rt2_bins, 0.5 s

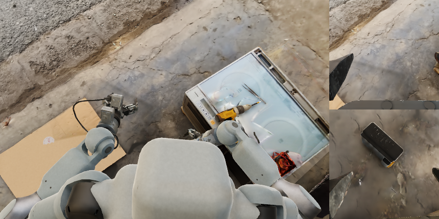R 272 -72 150, -6 50 -87, 90 41 17, 101. L 423 217 383, 81 -11 -57, -13 -99 0, 101. Camera -5 30 1480, 33 1 -94, 8 -100 1

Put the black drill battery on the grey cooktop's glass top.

0 124 157 104 108 131 198 0 128 128 128 128 128 128 0
